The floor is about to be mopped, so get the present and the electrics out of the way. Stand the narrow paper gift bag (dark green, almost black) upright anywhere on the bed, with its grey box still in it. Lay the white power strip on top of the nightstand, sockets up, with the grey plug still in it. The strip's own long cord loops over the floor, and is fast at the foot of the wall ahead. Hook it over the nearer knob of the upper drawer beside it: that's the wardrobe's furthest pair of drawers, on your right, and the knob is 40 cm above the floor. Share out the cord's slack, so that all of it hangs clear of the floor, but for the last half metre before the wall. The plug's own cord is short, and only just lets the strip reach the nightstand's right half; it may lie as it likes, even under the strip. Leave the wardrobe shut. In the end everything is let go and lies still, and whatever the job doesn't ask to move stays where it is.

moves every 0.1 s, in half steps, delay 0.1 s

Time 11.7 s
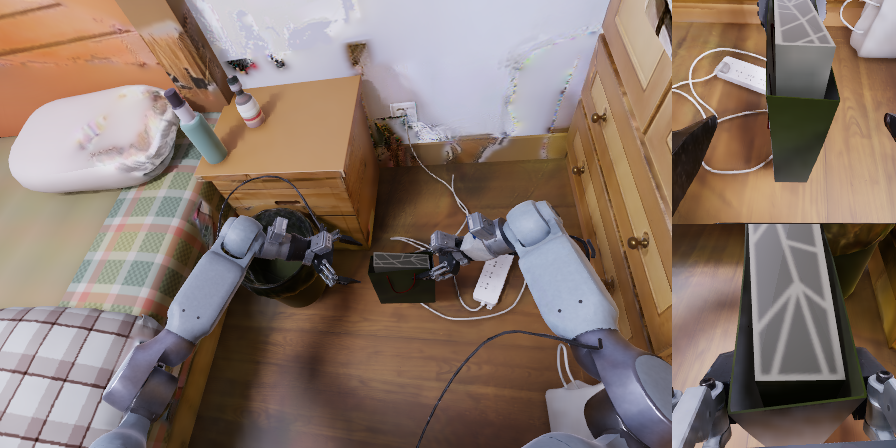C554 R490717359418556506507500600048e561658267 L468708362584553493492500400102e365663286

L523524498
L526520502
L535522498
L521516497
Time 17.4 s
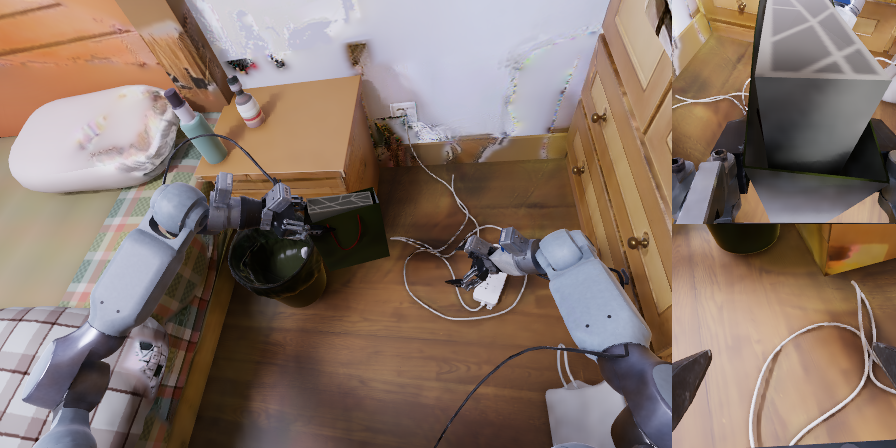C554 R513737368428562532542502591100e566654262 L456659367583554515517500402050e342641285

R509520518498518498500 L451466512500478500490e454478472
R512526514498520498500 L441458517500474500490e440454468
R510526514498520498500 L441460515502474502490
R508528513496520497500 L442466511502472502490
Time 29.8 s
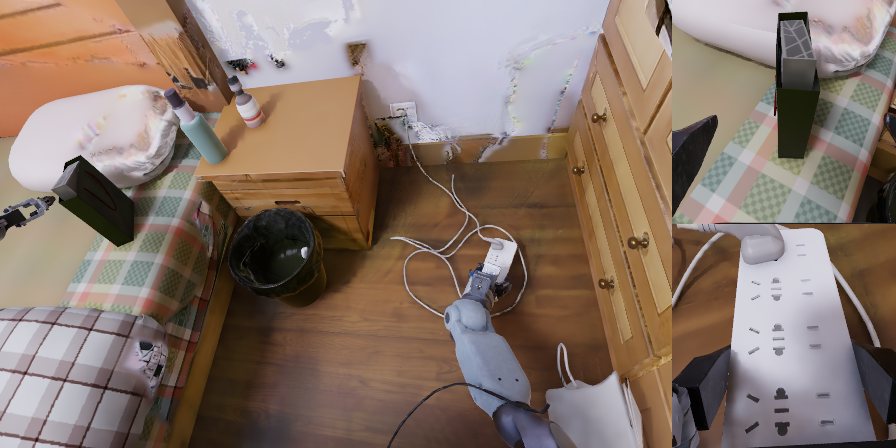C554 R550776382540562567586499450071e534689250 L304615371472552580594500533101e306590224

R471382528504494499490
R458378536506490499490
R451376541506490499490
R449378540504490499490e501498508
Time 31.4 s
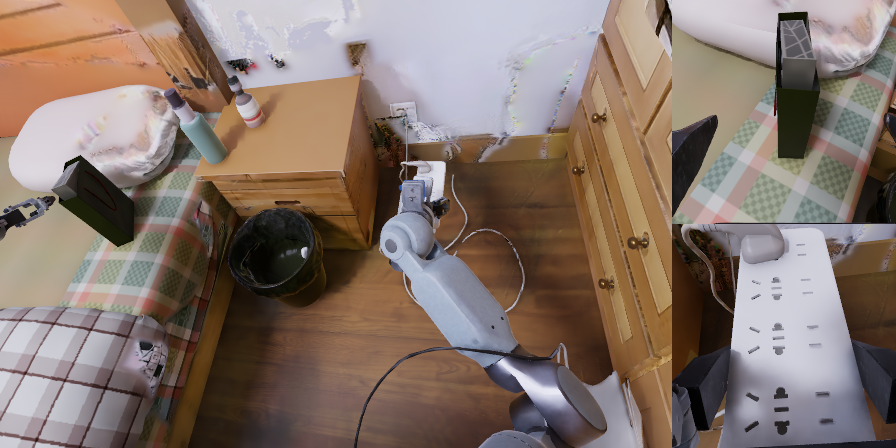C554 R505695404517563576597500478071e540675274 L304615371472552580594500533101e306590224

R445382542506490499490
R440390547506490499490e505422580
R437398550504490499490e495420580
R444418548504492499490
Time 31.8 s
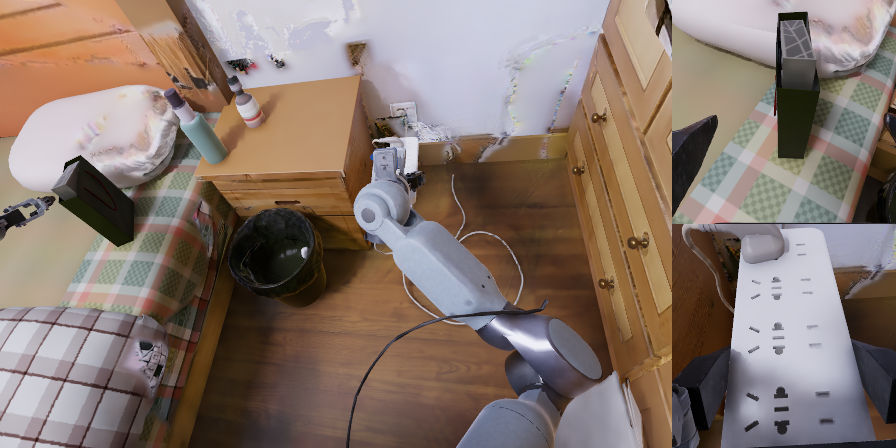C554 R491676411511563577599501486071e539663288 L304615371472552580594500533101e306590224

R452436543504494499490
R451454539502496498490e478454547
R471462528
R471464532504498499490
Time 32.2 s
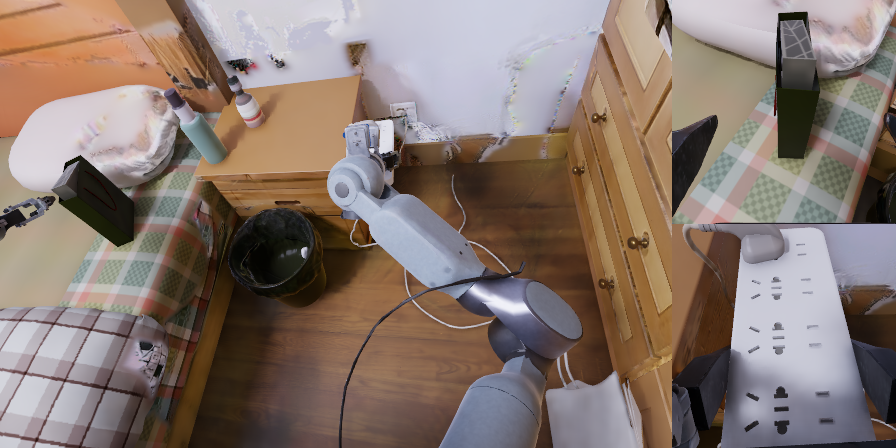C554 R480668418508562578600500490071e534654298 L304615371472552580594500533101e306590224

R461470538502496500490e480458535
R444466544502494500490e475446542
R470466534
R466476533504498501490
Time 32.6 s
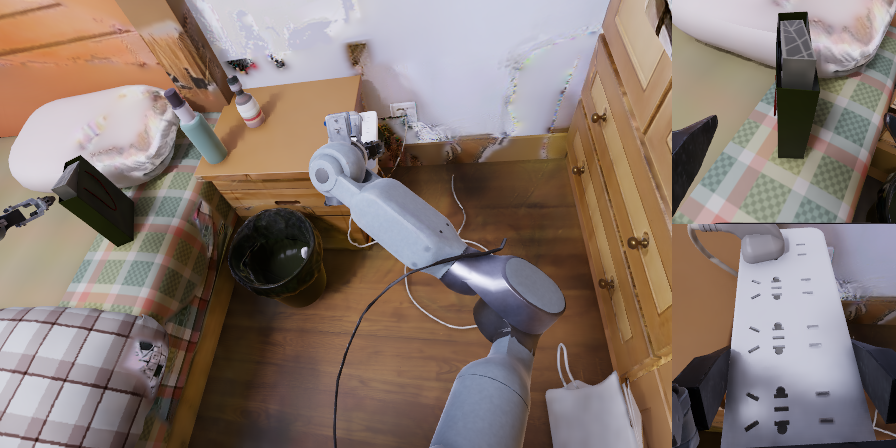C554 R472665424506562578600499493071e530648304 L304615371472552580594500533101e306590224

R453482541504496503490e473458530
R440480547502494502490e466446535
R466476535
R468482535504498501490
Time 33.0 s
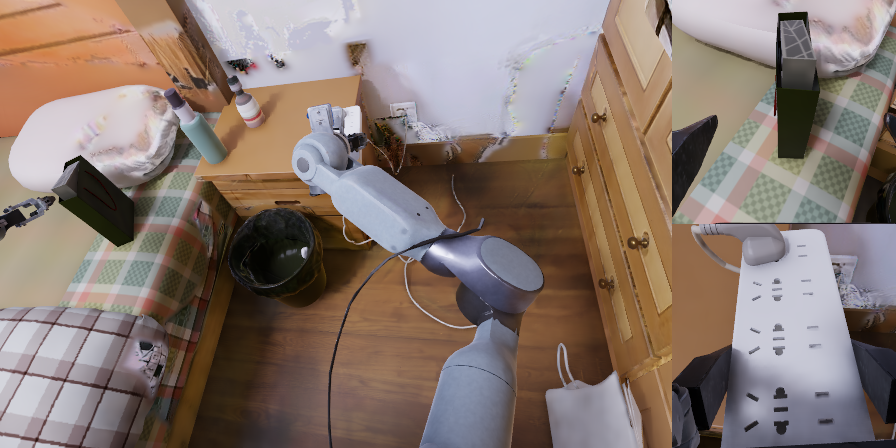C554 R462663431503562578600500496071e524641310 L304615371472552580594500533101e306590224

R455490541504496501490e464458524
R440490547e453448529
R466484535
R466486535502498500490
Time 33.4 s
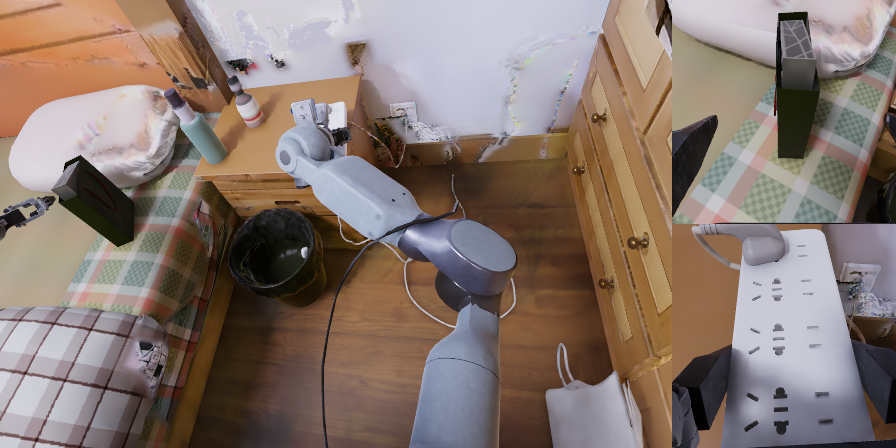C554 R453664437501562579600500499071e516634314 L304615371472552580594500533101e306590224

R456490544502496500490
R441490549502494500490e438450520
R464488535e463450514
R475486539
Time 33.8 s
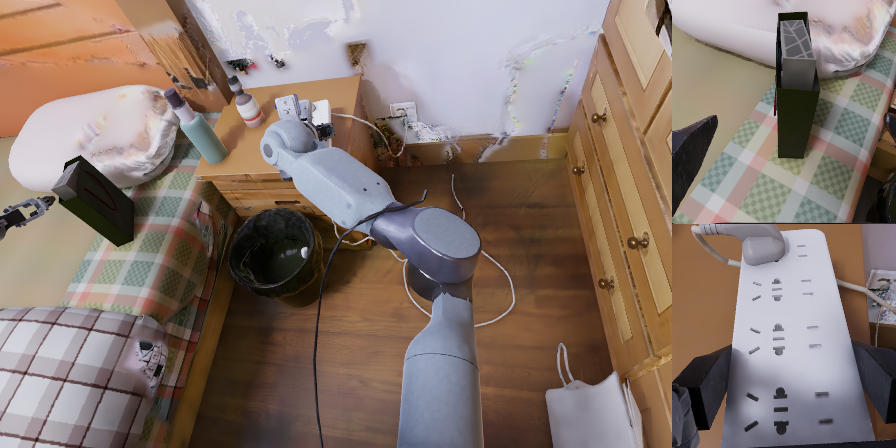C554 R441664445498562578600500503071e504628318 L304615371472552580594500533101e306590224

R467488543504498501490
R455492539
R479490527
R504500525e477474502
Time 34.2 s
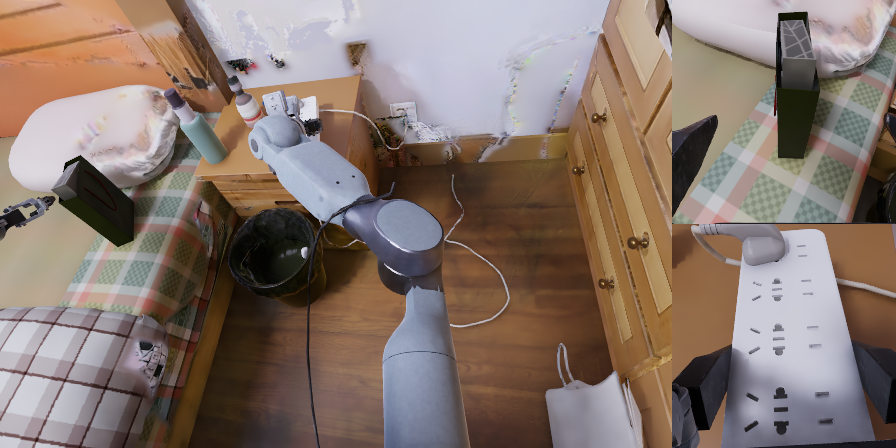C554 R434665450496561579600500505071e495624319 L304615371472552580594500533101e306590224

R508510524502500500490e486476502
R510506524
R512502516
R514498510
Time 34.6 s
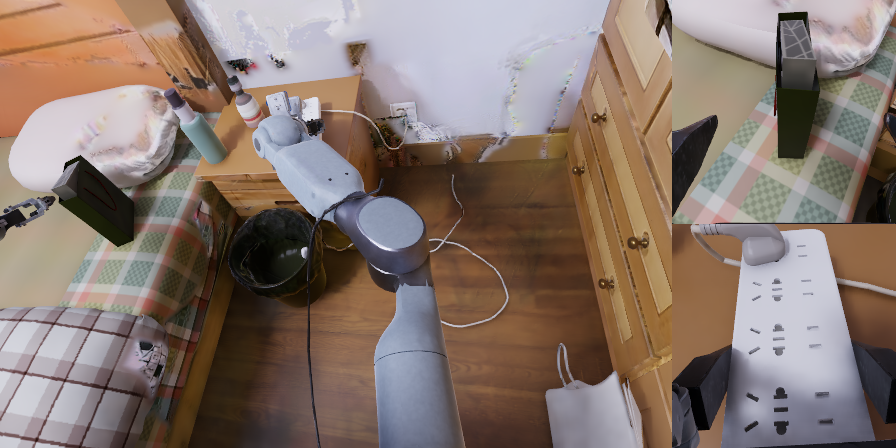C554 R435669454496562579600500505071e492622319 L304615371472552580594500533101e306590224

R513500508
R515502509
R513502506
R515502507e512488502
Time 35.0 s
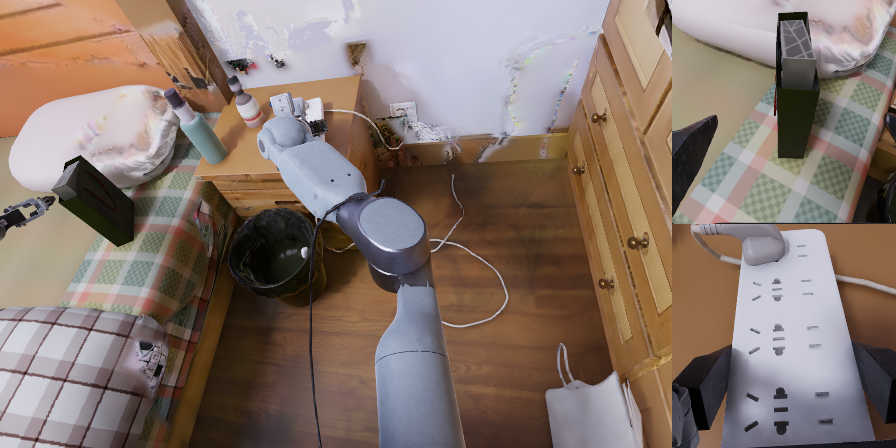C554 R437671454496562579600500505071e492622319 L304615371472552580594500533101e306590224

R513498506e510484502
R509488508
R505484507
R505486507
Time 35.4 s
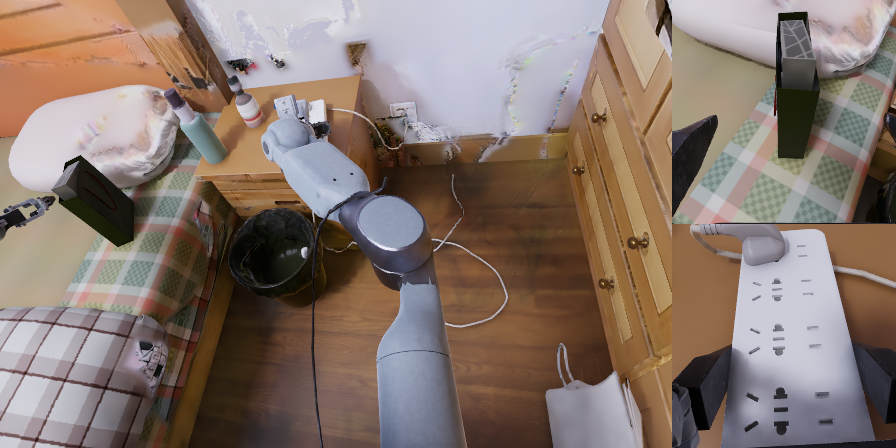C554 R438672454496562579600500505071e493621319 L304615371472552580594500533101e306590224

R505488507
R503488507
R505490505
R504494503
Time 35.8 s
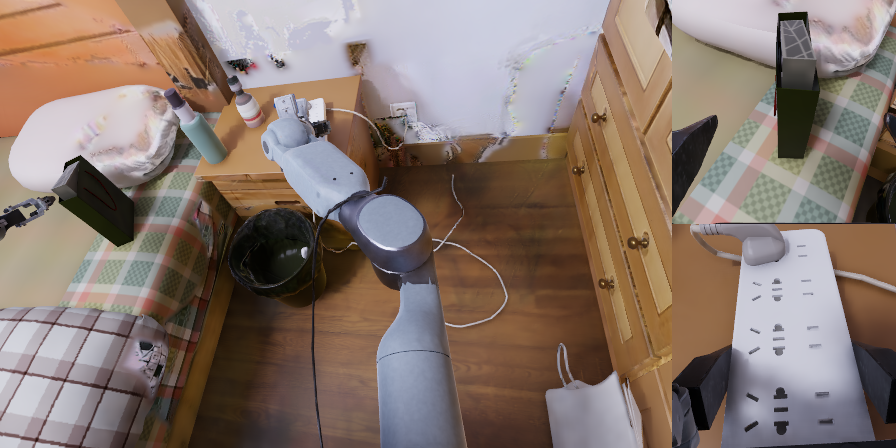C554 R438671455496561579600500505071e493621319 L304615371472552580594500533101e306590224

R502496502
hold
hold
hold
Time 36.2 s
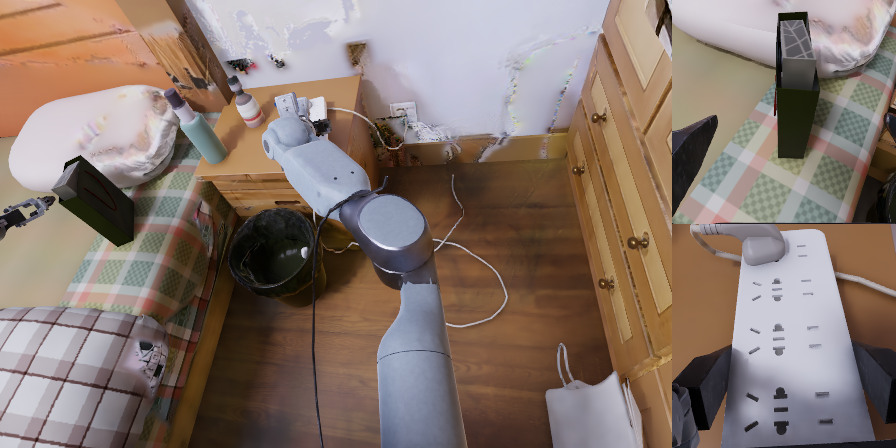C554 R438671455496561579600500505071e493621319 L304615371472552580594500533101e306590224

hold
R500504500
R500508500
R500512500
R500516498
R500518498
R498518498
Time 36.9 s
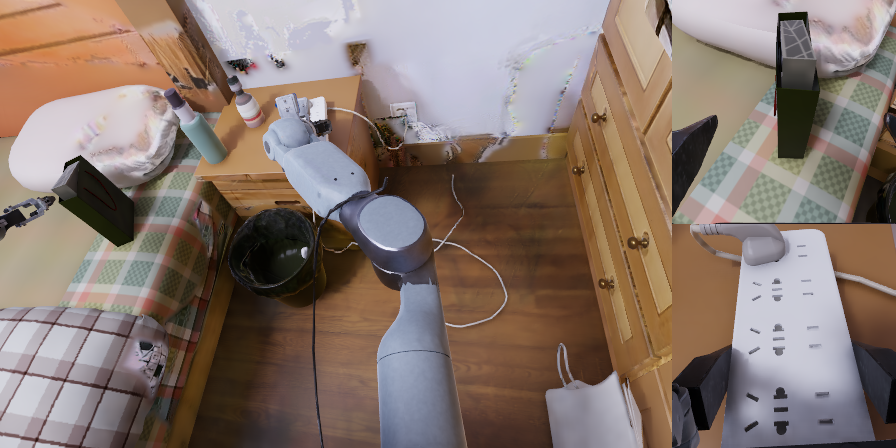C554 R438671456496560580600500504071e493621319 L304615371472552580594500533101e306590224

R498518498
R498518498e500494500
R501518496e502492500
R502514498
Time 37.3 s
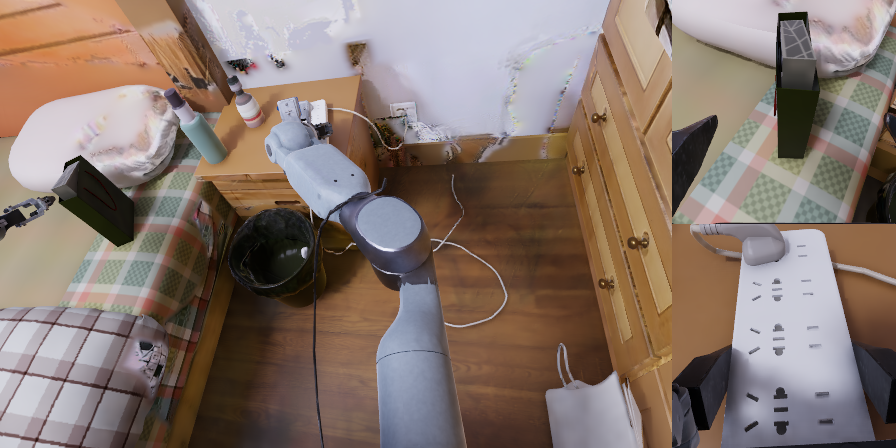C554 R438674456496560580600501504071e493621319 L304615371472552580594500533101e306590224

R500518498
R501520496
R501524496
R501526494
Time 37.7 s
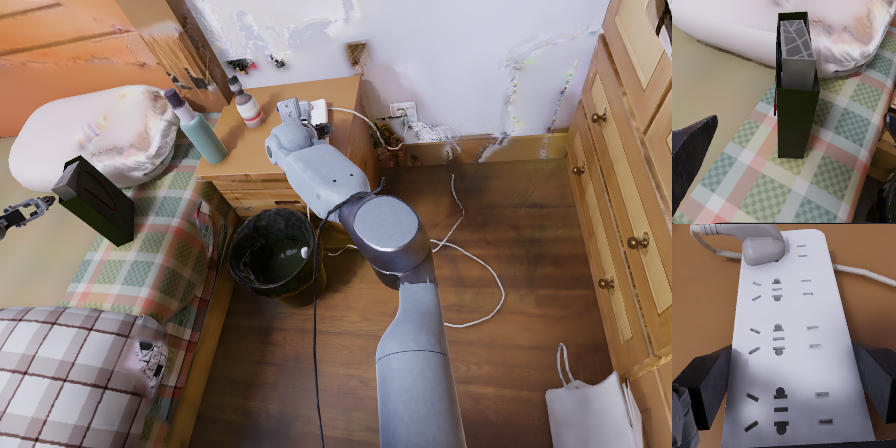C554 R438674456496560580600500504071e492621319 L304615371472552580594500533101e306590224

R501528494
R500500500500500500490
R500500500
R500504498
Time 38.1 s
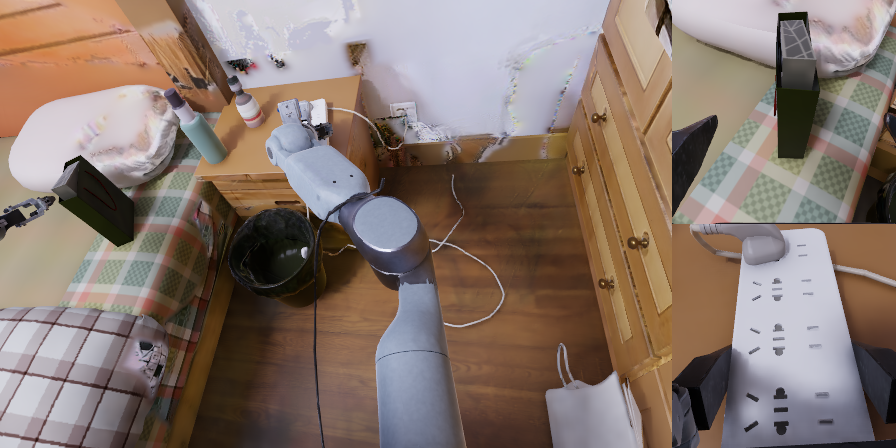C554 R438674456496559581600501504071e492621319 L304615371472552580594500533101e306590224

R500506498
R500506498
R500506498500500500531
R500506498500500500531
R500506498498500500528
R502508498498500500510
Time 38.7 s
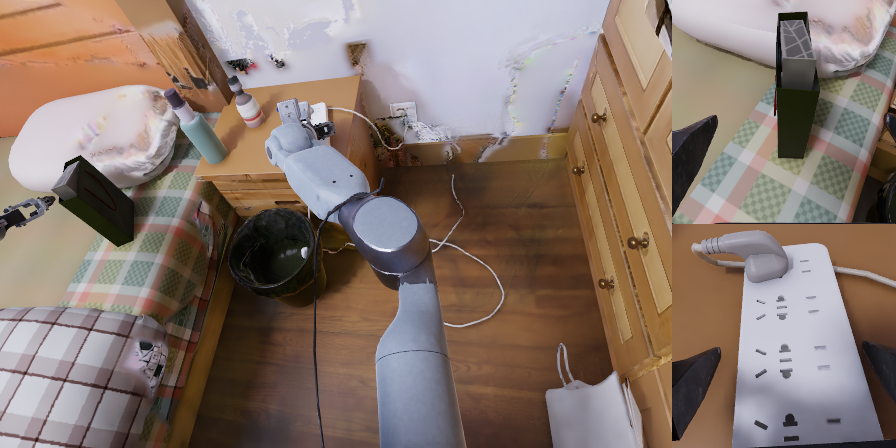C554 R438674456496559581600501504095e492621319 L304615371472552580594500533101e306590224

R502506498
R500504498
hold
hold
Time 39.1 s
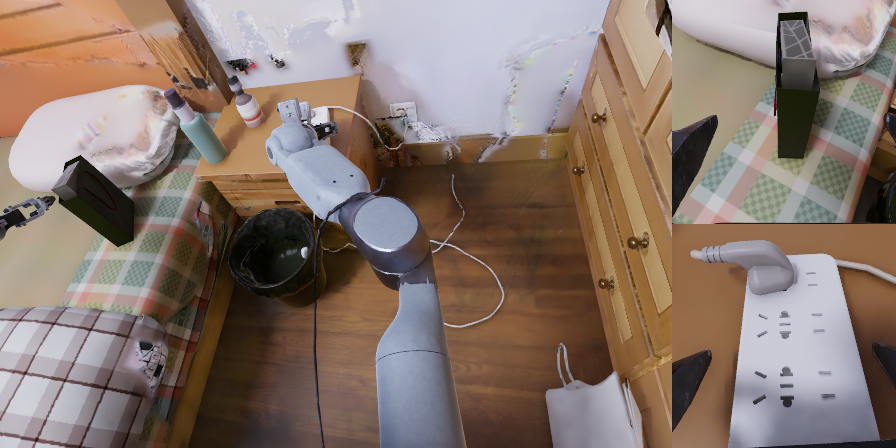C554 R438674456496559581600501504100e493621319 L304615371472552580594500533101e306590224

R502488488
R502472478
R497448467
R491434456
R497438447500496500500
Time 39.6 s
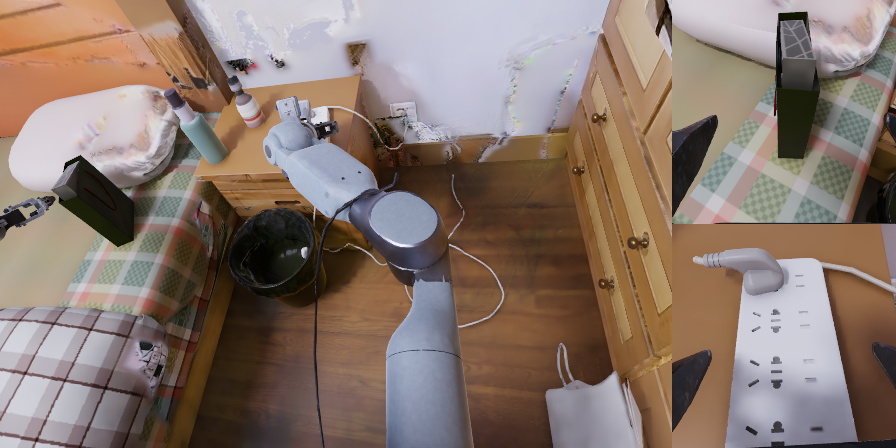C554 R440667450497559580600501503100e502618319 L304615371472552580594500533101e306590224

R504446440498494500500
R515466436496490499500
R521478433494488499500
R527488435494490499500
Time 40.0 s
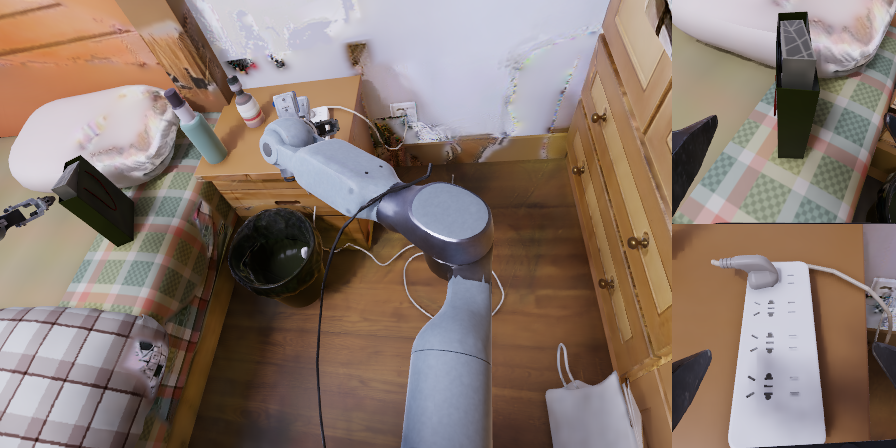C554 R444660438494562578600500507100e516615317 L304615371472552580594500533101e306590224

R527494435494490499500
R529498436492488497500e569474475
R533502434492488497500e570468471
R521496461496492497500
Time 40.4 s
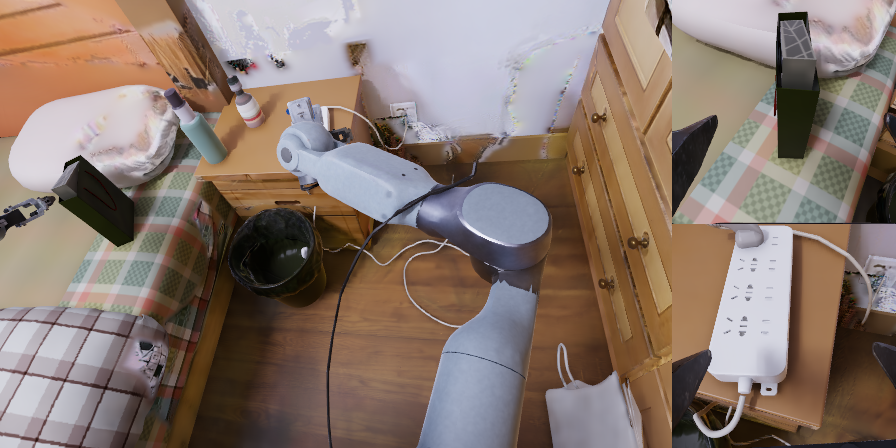C554 R450661428490566575599500513100e528613313 L304615371472552580594500533101e306590224

R521502459496492499500
R527504446494490499500
R541504436492490499500e563474462
R519500459496492499500e536468476
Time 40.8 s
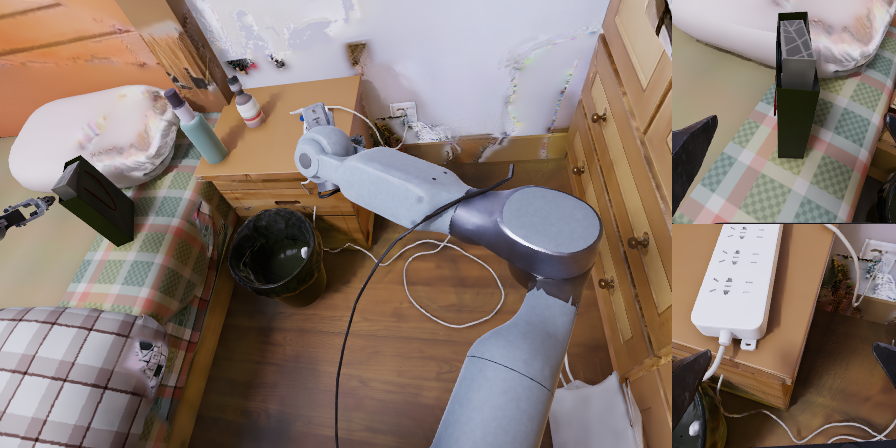C554 R457662418487569571598500518100e539610307 L304615371472552580594500533101e306590224

R521500459496490497500
R531506448494490497500
R543508438492490497500
R521504459494492497500
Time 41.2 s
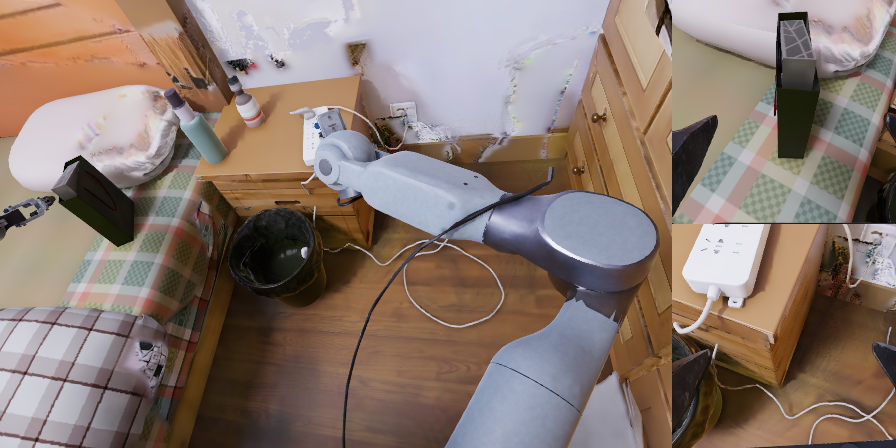C554 R464663407484573567597499525100e549605300 L304615371472552580594500533101e306590224

R521506461494490497500e529472470
R532512451494486497500e539468460
R552516444493484493500
R530512464495490495500
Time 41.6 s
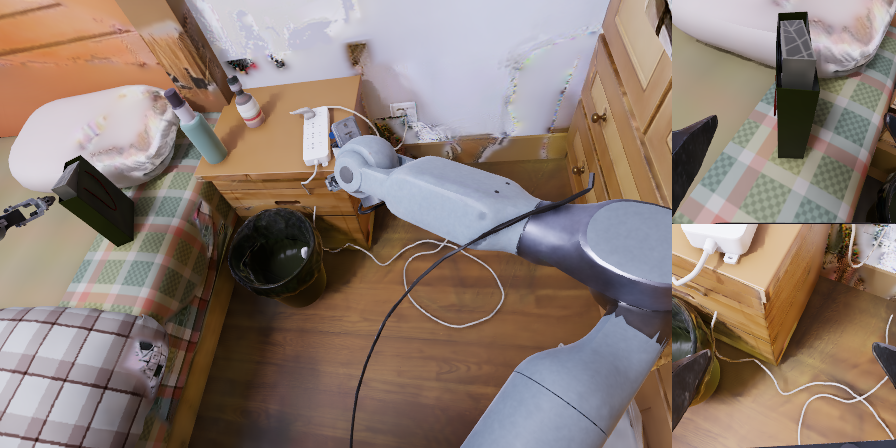C554 R469665399480575563595498532100e555602294 L304615371472552580594500533101e306590224

R524514465495488495460
R533522457493482493460e527464462
R550530452491480492460e526436452
R533516471495488493460
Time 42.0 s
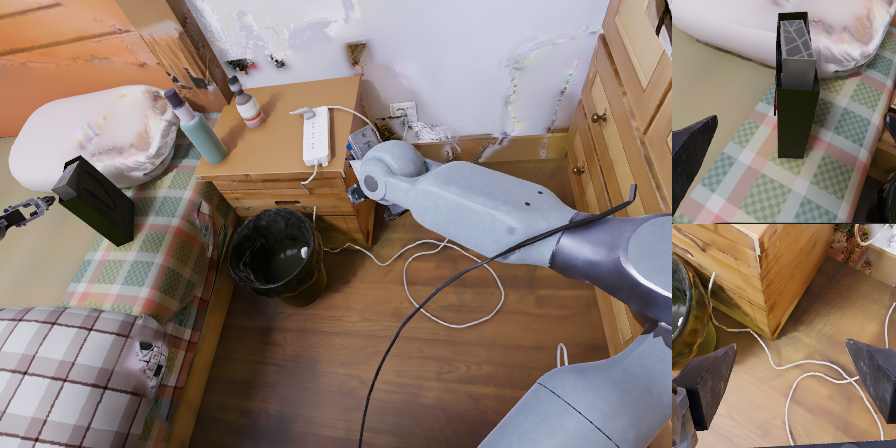C554 R476670391476579556590497543066e561599287 L304615371472552580594500533101e306590224

R537520474497488491469
R538530464495480491482
R549538459492478489494e507452469
R551538464492478487500e502456476
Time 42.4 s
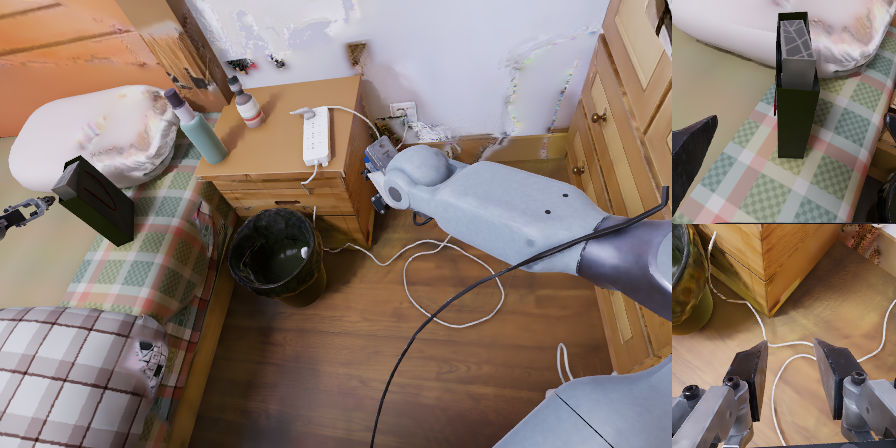C554 R483675384474582550584493554031e563591281 L304615371472552580594500533101e306590224

R550540468492476487500
R543536475493480491500
R544538479494480489500
R546542477494474487500e490472498
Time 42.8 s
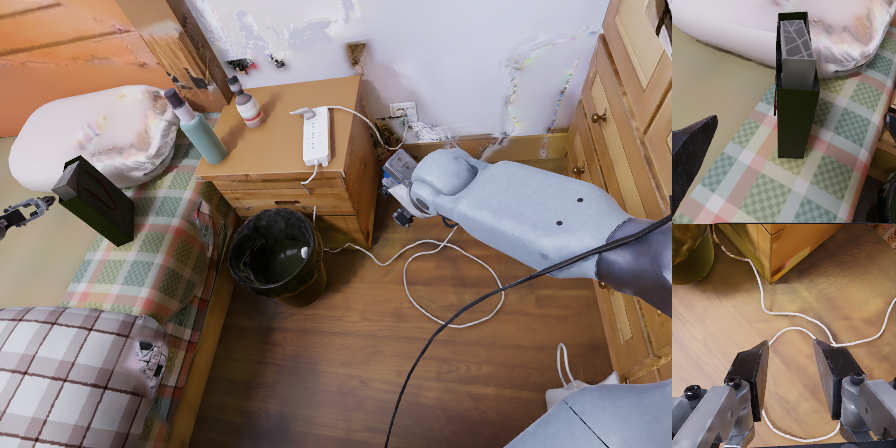C554 R491684377474587542573489568030e564586278 L304615371472552580594500533101e306590224

R537536482495480491500e481462503
R543538483494482489500
R546544481494476485500
R539536484496480489500
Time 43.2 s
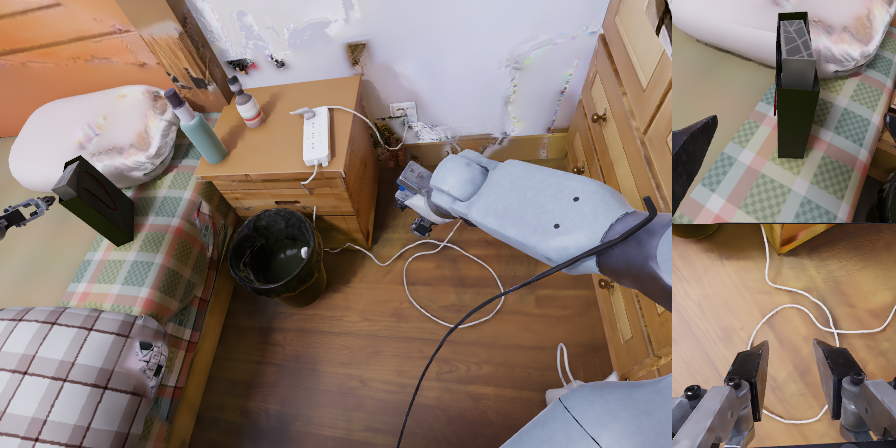C554 R500693372475591533557486581030e561581278 L304615371472552580594500533101e306590224

R537538482494480489500e475474514
R542544479494474487500e470472521
R541538484496480487500
R541538482494482489500
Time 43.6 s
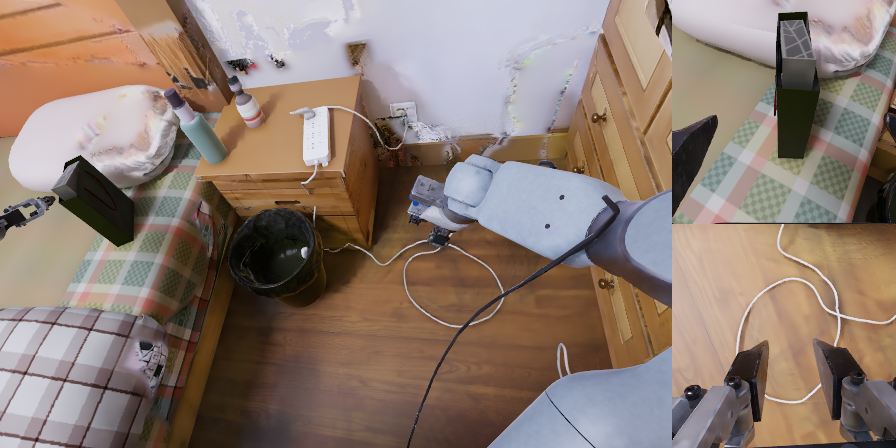C554 R507700368477594527544486588030e558578281 L304615371472552580594500533101e306590224

R542544479494474487500
R539538482496480489500
R537540482494480489500
R539546482494474487500
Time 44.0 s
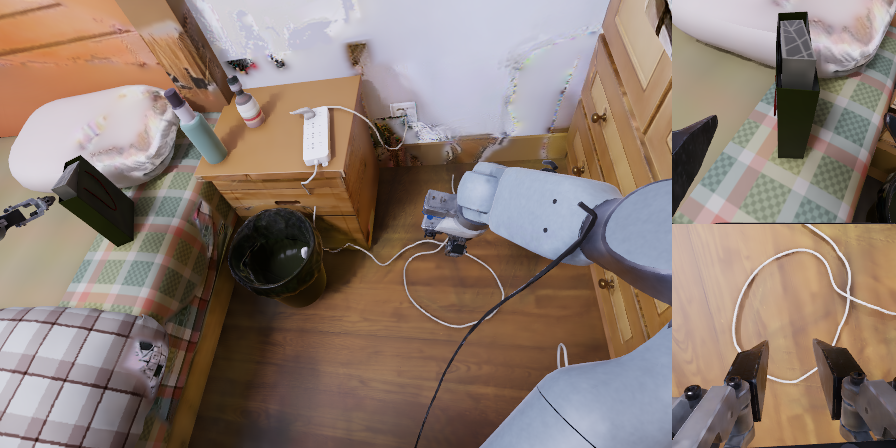C554 R514708364481596520529486595030e556579284 L304615371472552580594500533101e306590224

R535542485496480489500
R537544484495480491500
R539550484496474489500
R535544485496480489500
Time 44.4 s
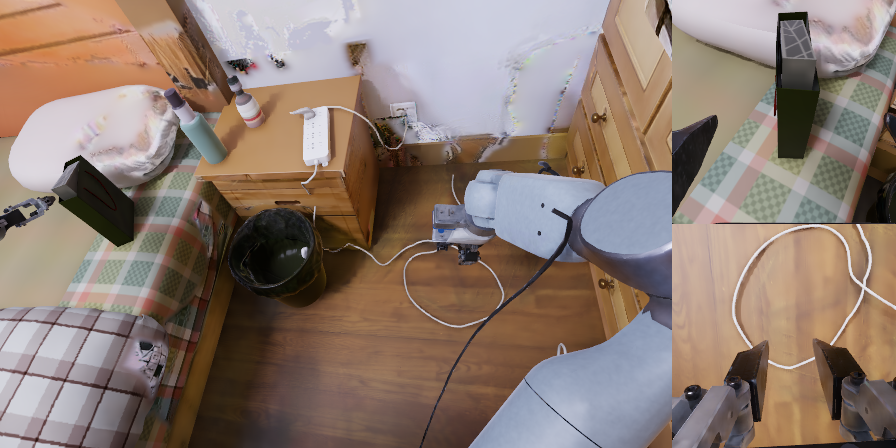C554 R522719360486598514509488599030e553581289 L304615371472552580594500533101e306590224

R533548487496480489500
R534554489496474487500
R533550487498478489500e495528519
R530550491497478491500e497530516
